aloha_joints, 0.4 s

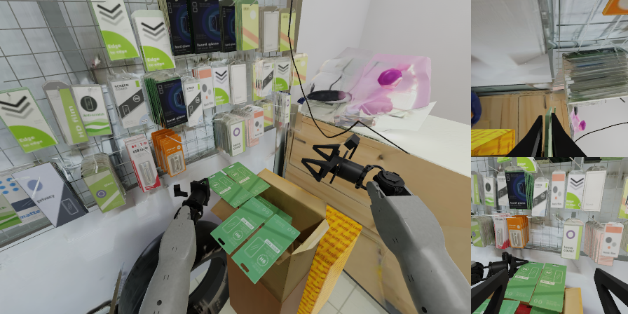R joints -22 -21 3 93 -28 -18 47, 711 -174 1383, 59 79 14, 80 -60 0, 89. L joints 23 4 -3 -71 92 11 -5, 844 190 1179, 98 -20 -4, 3 -7 100, 9. Torso joints -345. Base. Camera 151 59 1737, 84 1 -54, -1 -100 -2
[0.410, 0.067, -0.048, -1.234, 1.601, 0.185, -0.096, 0.10, -0.393, -0.369, 0.049, 1.617, -0.494, -0.321, 0.825, 0.99, -0.345, 0.000, 0.000, 0.000]

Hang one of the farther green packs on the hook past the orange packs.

[0.427, 0.092, -0.027, -1.185, 1.632, 0.235, -0.016, 0.23, -0.393, -0.369, 0.049, 1.617, -0.494, -0.321, 0.825, 0.98, -0.345, 0.000, 0.000, 0.001]
